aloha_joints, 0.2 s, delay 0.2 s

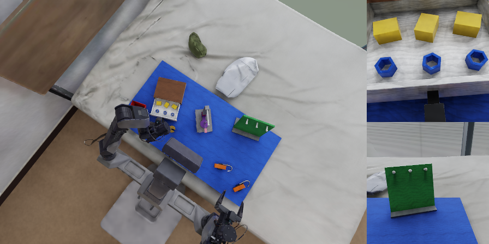R joints -2 2 -2 0 2 -1, 147 -336 265, 90 1 -44, 0 -100 -2, 95. L joints -41 108 -23 -37 40 -43, 267 205 76, 49 16 -86, 29 -96 -2, 33. Camera 208 -14 1204, 13 9 -99, 55 -83 -1
[-0.711, 1.878, -0.404, -0.641, 0.705, -0.754, 0.35, -0.030, 0.038, -0.041, -0.003, 0.035, -0.022, 1.00]

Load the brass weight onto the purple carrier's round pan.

[-0.698, 1.833, -0.256, -0.857, 0.470, -0.293, 0.36, -0.030, 0.038, -0.041, -0.003, 0.035, -0.022, 1.00]
